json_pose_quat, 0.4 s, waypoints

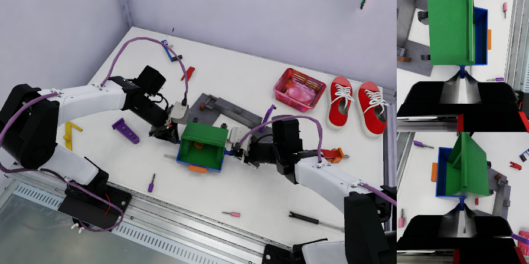R 236 -46 79, 6 87 -49, 96 8 26, 11. L 224 135 79, 3 -75 -66, -99 -8 6, 11. Camera -153 -67 800, 50 17 -85, 33 -94 1
{"right": {"position": [0.236, -0.046, 0.079], "rotation": [0.284, -0.533, -0.678, -0.418], "gripper": 0.011}, "left": {"position": [0.224, 0.135, 0.079], "rotation": [0.298, 0.679, -0.608, 0.286], "gripper": 0.011}}

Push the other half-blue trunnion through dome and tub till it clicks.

{"right": {"rotation": [0.284, -0.534, -0.679, -0.417], "gripper": 0.026}, "left": {"position": [0.223, 0.136, 0.080], "rotation": [0.296, 0.682, -0.605, 0.286], "gripper": 0.026}}
